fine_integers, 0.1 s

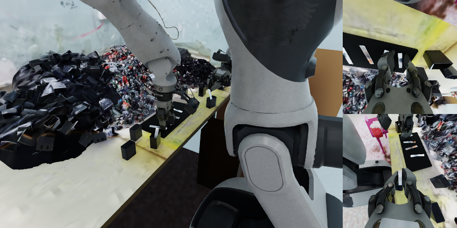R 197 -168 96, 16 89 -42, 98 -18 0, 9. L 268 90 26, 1 0 -100, -25 97 0, 23. Camera -111 654 472, 45 -73 -51, -85 -53 0
19745,-16828,9557,-16821,-14064,-10733,862,26760,9036,2600,-3989,31095,46,2314

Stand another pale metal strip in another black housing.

19565,-17198,7913,-16801,-14064,-10673,0,26545,9083,2016,-3996,31135,65,2454
